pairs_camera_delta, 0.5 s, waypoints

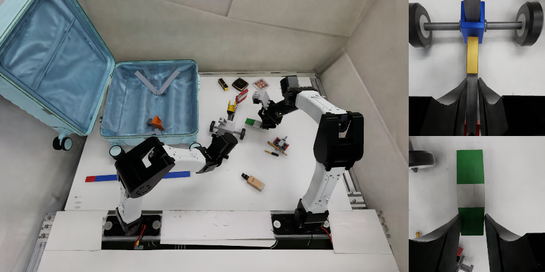R 268 -56 952, -51 25 82, 43 -76 49, 32. L 79 37 931, 27 -41 87, 95 28 -16, 14. Camera 850, -1 -51 -86

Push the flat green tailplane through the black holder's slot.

R: position x=-29 y=-1 z=+13 rotation rx=+1.2 ry=-6.2 rz=-1.7 grip=-32 | L: position x=+0 y=-1 z=+1 rotation rx=+0.3 ry=-0.1 rz=+0.0 grip=-14
